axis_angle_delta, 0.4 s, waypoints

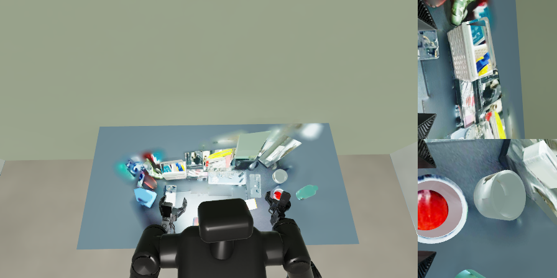R 275 -405 36, 60 -29 -74, -42 -91 1, 103. L 263 228 146, 80 -12 -58, -15 -99 -1, 103. Camera 39 38 1516, 39 -1 -92, -2 -100 0

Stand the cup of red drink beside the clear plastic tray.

right position: 0.3 0.0 -0.1; rotation: -0.38 -0.67 -0.64 0.1; gripper: 4.1
